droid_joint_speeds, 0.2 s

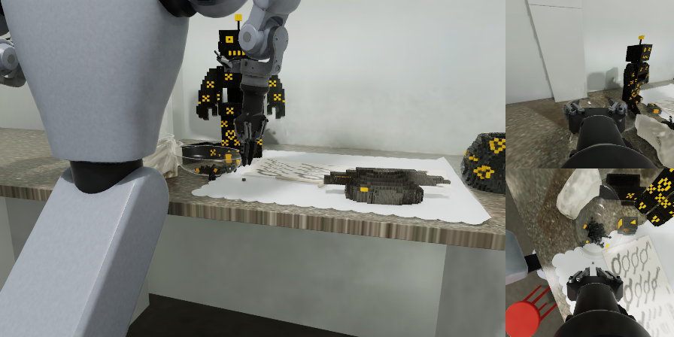R joints -102 -64 43 130 103 -22 -6, 301 -172 55, 5 12 -99, 92 -40 0, 19. L joints 100 -62 -73 -135 -40 35 22, 416 330 221, 92 -26 -29, -27 -96 -1, 90. Camera -607 -448 270, 93 27 -24, 28 -96 0

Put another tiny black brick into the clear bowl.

[-0.18, -0.02, 0.04, -0.04, 0.08, 0.06, 0.15, 0.79, 0.00, 0.00, 0.00, 0.00, 0.00, 0.00, 0.00, 0.00]
